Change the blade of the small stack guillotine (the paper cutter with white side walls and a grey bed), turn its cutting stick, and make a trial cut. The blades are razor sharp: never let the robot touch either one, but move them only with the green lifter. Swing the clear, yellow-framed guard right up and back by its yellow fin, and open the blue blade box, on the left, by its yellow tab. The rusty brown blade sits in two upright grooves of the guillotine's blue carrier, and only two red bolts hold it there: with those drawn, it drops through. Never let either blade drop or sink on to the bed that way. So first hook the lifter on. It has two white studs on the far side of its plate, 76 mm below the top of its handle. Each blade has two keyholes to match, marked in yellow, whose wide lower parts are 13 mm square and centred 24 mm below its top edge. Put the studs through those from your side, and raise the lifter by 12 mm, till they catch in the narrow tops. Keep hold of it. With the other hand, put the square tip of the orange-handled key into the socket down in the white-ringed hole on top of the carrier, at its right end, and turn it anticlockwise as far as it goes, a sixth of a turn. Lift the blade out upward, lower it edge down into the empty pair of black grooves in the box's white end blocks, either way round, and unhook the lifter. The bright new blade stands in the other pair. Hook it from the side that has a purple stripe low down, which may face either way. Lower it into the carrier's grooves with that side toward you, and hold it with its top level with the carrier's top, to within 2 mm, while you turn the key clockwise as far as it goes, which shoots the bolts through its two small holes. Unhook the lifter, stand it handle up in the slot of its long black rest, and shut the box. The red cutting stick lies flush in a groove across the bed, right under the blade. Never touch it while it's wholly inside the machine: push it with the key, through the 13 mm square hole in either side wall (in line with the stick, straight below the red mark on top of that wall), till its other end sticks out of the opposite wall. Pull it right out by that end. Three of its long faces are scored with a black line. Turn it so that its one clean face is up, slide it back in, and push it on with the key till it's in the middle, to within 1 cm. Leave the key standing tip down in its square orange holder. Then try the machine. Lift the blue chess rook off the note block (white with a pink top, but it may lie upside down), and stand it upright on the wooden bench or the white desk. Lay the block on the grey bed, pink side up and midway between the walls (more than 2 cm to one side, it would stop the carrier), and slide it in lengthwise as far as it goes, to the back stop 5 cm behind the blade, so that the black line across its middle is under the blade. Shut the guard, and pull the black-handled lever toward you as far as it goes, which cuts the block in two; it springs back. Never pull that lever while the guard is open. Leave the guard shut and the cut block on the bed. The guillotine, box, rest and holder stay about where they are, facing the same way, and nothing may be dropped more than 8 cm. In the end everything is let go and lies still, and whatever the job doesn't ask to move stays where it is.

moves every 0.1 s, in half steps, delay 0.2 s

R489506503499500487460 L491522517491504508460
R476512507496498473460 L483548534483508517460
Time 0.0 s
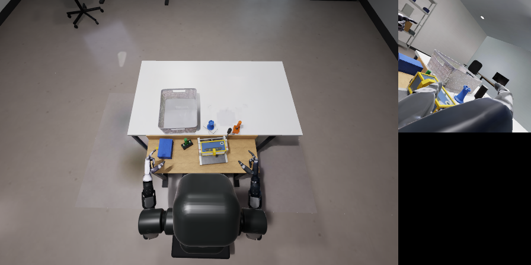C566 R569734311420484558555441560067e579760211 L440733311583494555450448570068e428761212

R477510508496498476460 L479552538483508520460
R477510508497498475463 L476552538483508520463
R476512510497498472478 L474556540482510521478
R479510507497498475500e531492506 L479548535484508518500
R479510510499498473500e538488507 L477548534483508520500
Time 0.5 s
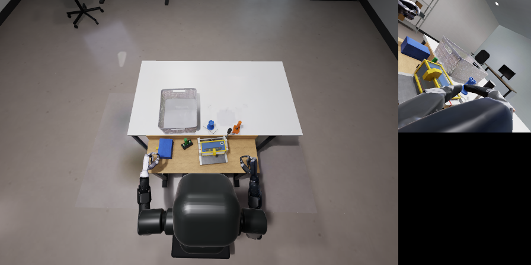C566 R564738313419503558541433561000e581759212 L434746320586514549462453580000e420759218

R484512510502498467500 L477556537480510520500
R489508508501498473500 L477546531483506517500
R484510510501498473500 L476544532483506520500
R480514511503498469500e535488513 L474554534479510521500
R483510508503498477500e542484511 L476544530483506517500
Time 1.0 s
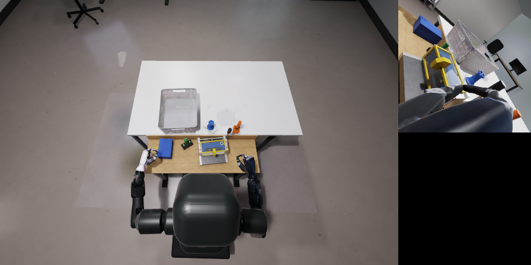C566 R559742315422523558523424561000e586758214 L429757328586533539475460588000e410756227

R489508508504498473500 L473540530482506518500
R489512511506500463500 L470552532477508523500
R486508508504498476500 L472538525483506517500
R484506507506498477500e537486517 L470534527483506517500
R480516508507496467500e542482520 L467548530476506521500
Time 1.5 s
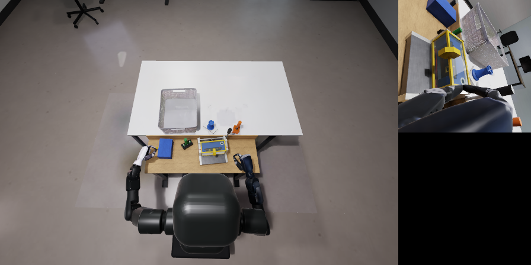C566 R555745317428538558504419559000e591756217 L422767335582550528485472595000e404751237

R491506506507496476500 L474534523483504517500
R494504508509498475500 L473532524483504517500
R483516508510498465500 L469550525474506520500e476466552
R476516507511494463500e528488526 L466556531470504521500e479462564
R476514507513494465500e532484527 L470556532469504523500
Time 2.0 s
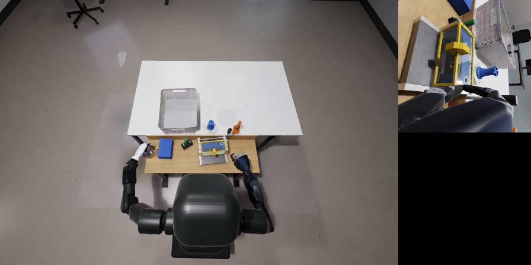C566 R551748319438551560483417553000e595755220 L417777340575564515492486599000e400747246

R483512506516494462500 L484534521482504516500
R484512507516494465500 L494508511494502506500
R479514504516494465500 L497504500
R477516503514494463500 L497508494
R477518503513492465500e515492524 L497508494
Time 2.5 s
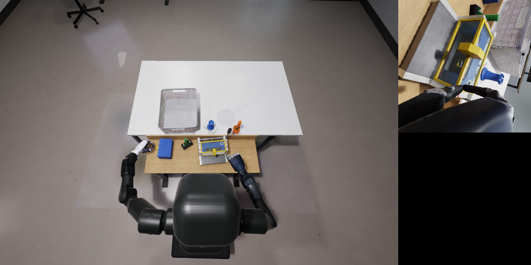C566 R545753319454561564454422541000e598753225 L414783344569572505495498600000e398742256

R477518503514492466500e515492524 L497508494
R486518506517494463500 L499506496
R486520506517496463500 L497504497
R484522504516496465500 Le490492499
R484522504516496468500 Le490490499
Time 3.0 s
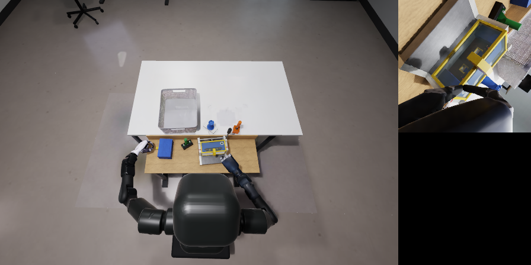C566 R538758319470564571428436527000e599753229 L413784344569573504495499600000e397742256

R483520506516496468500
R484518507517498466500
R483516508518498468500
R482514507518496470500
R484512507521496470500
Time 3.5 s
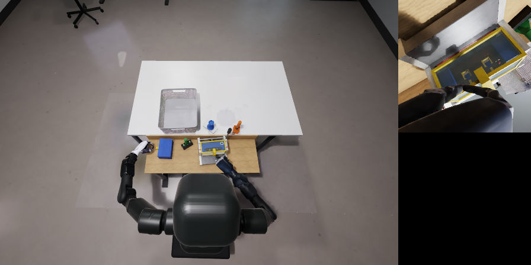C566 R534763319486558580410458515000e599753232 L413784343568573503496499600000e397741256

R486510508523498469500
R486512508521496470500
R483510508523494472500e500498523
R483510508523492472500
R486510508524492470500
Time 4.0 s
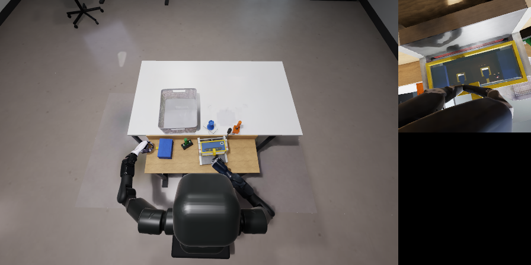C566 R529767320496542591401485503000e597754236 L413784343568573503496499600000e396740256

R490510524520494477500
R489514534513494484500 Le492492500
R496488533494502491500e514484557 Le492492500
R497462520476508499500e524474561
R503430517473508499500
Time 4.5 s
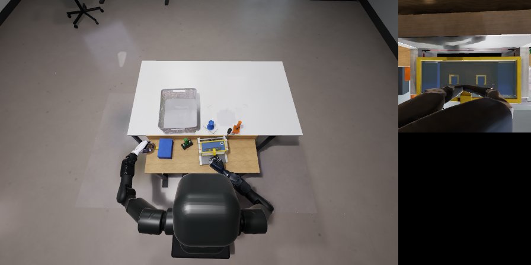C566 R526770324500537593400500500000e597753243 L413784343568573504496499600000e396740256

R506420517473508499500
R504412524476510501500e517458593
R503412534477510503500e522434619
R503414545477508500500
R504414555479510499500
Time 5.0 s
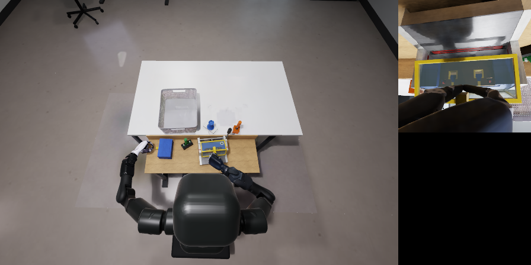C566 R526759324505571570400500507000e600744262 L413784343568573503496499600000e395740256

R504418566479512501500e497418613
R501422569477512503500e497408607
R504428578476514501500
R504434583476516501500
R503444593477516503500
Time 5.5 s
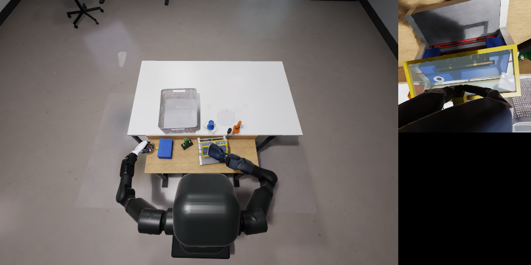C566 R524747333506590544401501513000e599727285 L413784343568573503496499600000e395740256

R498454598477514506500e481404572
R500476596477512503500e479408564
R504484595479512501500 Le492492500
R503500582483510500500 Le492492500
R500510568489508500500
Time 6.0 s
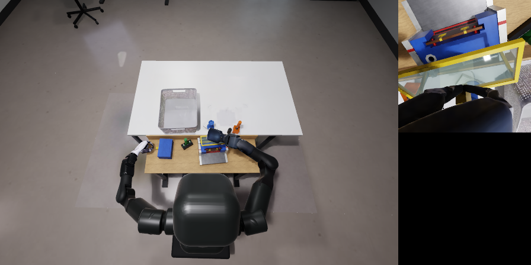C566 R523742353504597522402499522000e594710299 L413784344569572504495499600000e395739256

R498510552492506500500e477438531
R500508542494504500500e482444524
R503502537497504500500
R504502530
R503508520499502499500
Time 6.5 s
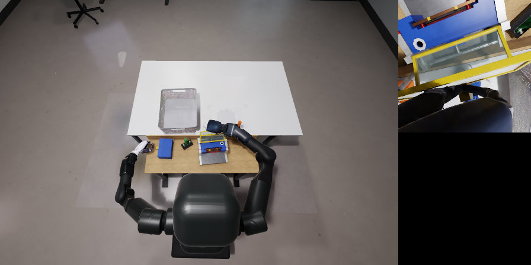C566 R523745362504599515403500525000e589701305 L413784343568573503496499600000e394739256

R501506513
R503506511499502499500
R503508511e490472510
R503510511e489468511
R506508514499502499500
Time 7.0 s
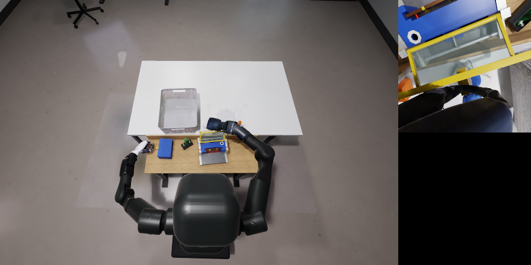C566 R523747366503599514403499526000e586697307 L413784343568573503496499600000e394738256

R504508510
R504508510
R504508510e493490504
R503508508e493490504
R504506510
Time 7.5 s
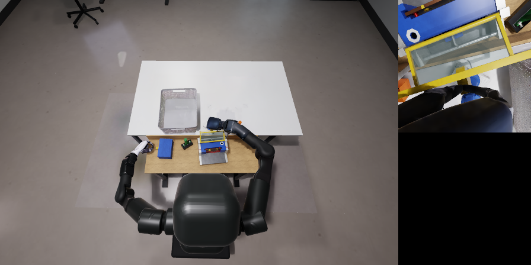C566 R522747366502599512403499525000e585693308 L413784343568573503496499600000e394738256

R503508508
R504508510
R504508510
R503508508
R503508508
R503508508
R504508510
R504508510
R503508508
R503508508
R504508510
R508480509503508497540 L517518494
R514452506506512497540 L531534489
R537448517516516496540 L542532486
R559454528523520494524 L547520487
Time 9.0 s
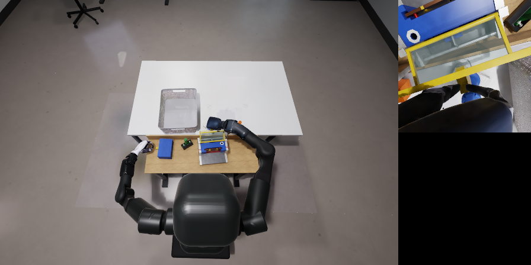C566 R523743367504599514404500529032e587690308 L416786344568573505495498600000e395739255

R558472524516516493510e533466487 L533508493
R562478520513516490505e531464486 L523488494
R569470524517518489500 L524470496
R562470523517516492500 L523466494
R573482514513520490500 L523462494501504501500
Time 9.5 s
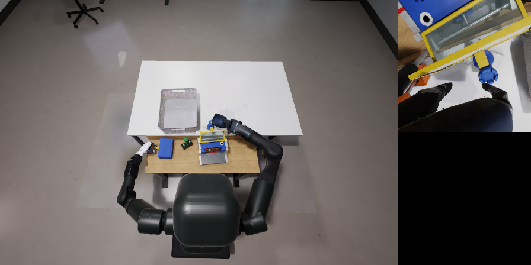C566 R534737372512596526409500541045e593685305 L421786343568574504493500600000e396741253

R582492506509524492500 L524460496500504503500
R578496502506522492500 L523462497500504503500
R581504496501526493500 L528462497501504504500
R583514488499530496500 L534460497
R568516486497524497500 L530468496501506501500
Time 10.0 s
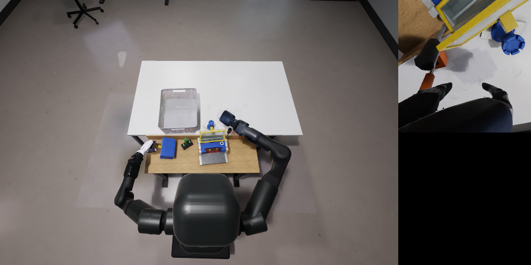C566 R549733374523592531417502556045e600683301 L426777343566575504495500600000e394740252

R568522486496528501500 L537470497500506500500
R572528485494534503500 L545468497
R575536502497536503500 L562462497501506496500
R572534519503536503500e510548490 L565466497503508492500
R545524514503524503500e504544493 L568476497501506490500
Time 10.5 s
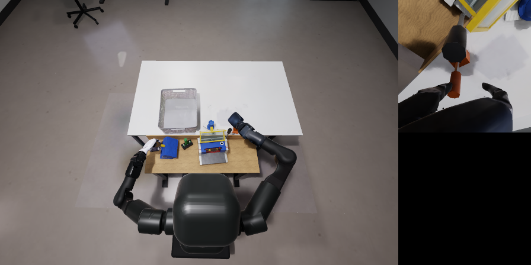C566 R564738373529593523433502574046e605685298 L435769342566575502497500600000e394740252

R518528496496510501500 L569482496501506490500
R503522492 L548490497501504493500
R503508497 L541496499500504494500
R501504499 L541500499500502494500
R503504497e501522496 L545498497501504493500e530526504
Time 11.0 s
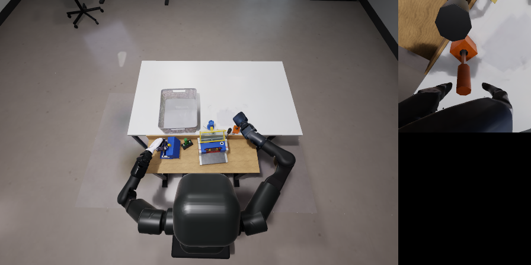C566 R570740375530593522441500581046e606690296 L446765341571571500500500600000e398742254

R504504499e501524496 L531498497
R501512496 L524500499
R501508496 L521504499
R499496501 L523504497500502497500
R500494503 L521506496
